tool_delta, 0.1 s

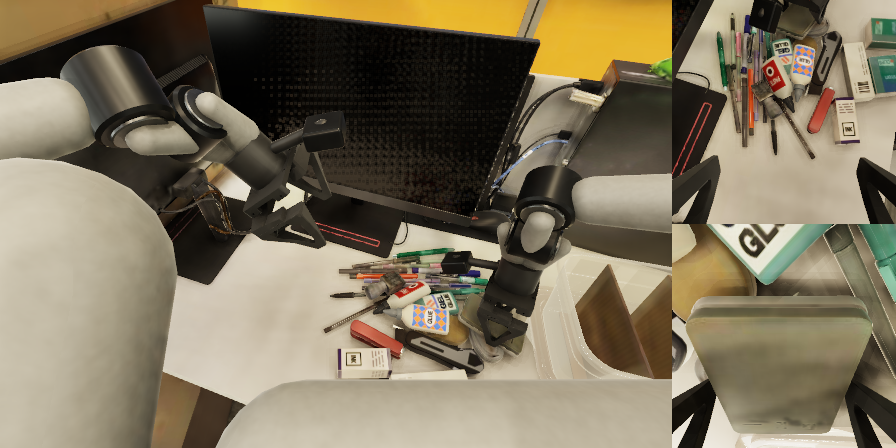R 273 516 266, -2 97 -26, 55 23 80, 80. L -21 310 315, 64 77 -4, -6 0 -100, 89. Base. Camera 538, 0 72 69, 100 0 0

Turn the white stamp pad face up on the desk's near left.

R502501498500500500499 L500500500500500500500 B500500500
